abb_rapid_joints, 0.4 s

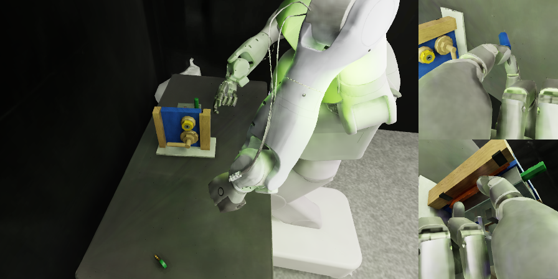R joints 61 -72 6 117 10 -14 -24, 366 -114 158, 12 98 -13, -9 14 99, 32, tips -51 -70 199, -49 -110 198, -29 -73 101, -9 -76 96, 11 -84 87. L joints 159 -10 -124 121 2 -2 26, 332 329 209, -20 -46 -86, 72 53 -45, 0, tips -37 92 188, -40 100 188, -23 80 98, -2 81 92, 15 86 84. Camera 364 727 826, 4 -70 -72, -100 -5 0
T_ROB_R: MoveAbsJ [61.3,-72.5,6.0,117.1,10.1,-13.9,-24.4], vmax, fine, tool0;
T_ROB_R: g_MoveTo 32.1;
T_ROB_R: Set_thumb [-51.4,-70.1,199.2];
T_ROB_R: Set_index [-49.1,-110.4,198.3];
T_ROB_R: Set_middle [-29.1,-73.4,100.8];
T_ROB_R: Set_ring [-8.9,-76.5,95.9];
T_ROB_R: Set_little [10.6,-84.5,87.0];
T_ROB_L: MoveAbsJ [158.6,-10.0,-123.6,120.7,2.0,-1.5,26.4], vmax, fine, tool0;
T_ROB_L: g_MoveTo 0.4;
T_ROB_L: Set_thumb [-37.4,91.7,187.7];
T_ROB_L: Set_index [-39.8,99.5,188.2];
T_ROB_L: Set_middle [-23.1,79.9,98.1];
T_ROB_L: Set_ring [-2.3,81.1,92.4];
T_ROB_L: Set_little [14.9,85.8,84.0];

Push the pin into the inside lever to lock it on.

T_ROB_R: MoveAbsJ [64.5,-73.8,4.4,120.6,8.3,-13.4,-25.5], vmax, fine, tool0;
T_ROB_R: g_MoveTo 30.8;
T_ROB_R: Set_thumb [-51.5,-70.0,199.2];
T_ROB_R: Set_index [-49.3,-110.7,198.4];
T_ROB_L: MoveAbsJ [160.5,-10.8,-122.2,120.4,-0.3,0.3,28.6], vmax, fine, tool0;
T_ROB_L: g_MoveTo 0.0;
T_ROB_L: Set_thumb [-37.4,91.6,187.8];
T_ROB_L: Set_index [-39.8,99.6,188.2];
T_ROB_L: Set_middle [-23.1,80.0,98.0];
